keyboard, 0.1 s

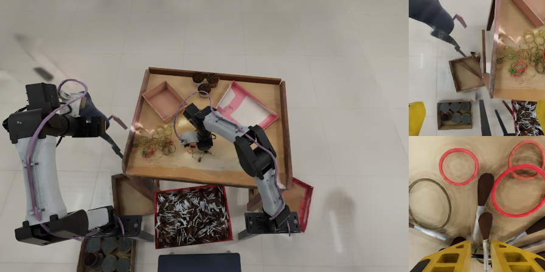R 14 950 442, -1 100 1, -14 -1 99, 16. L -374 664 371, 2 88 47, 100 -2 1, 94. Camera 970, 2 89 46, 100 -2 0

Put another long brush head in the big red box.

R> f1 x1
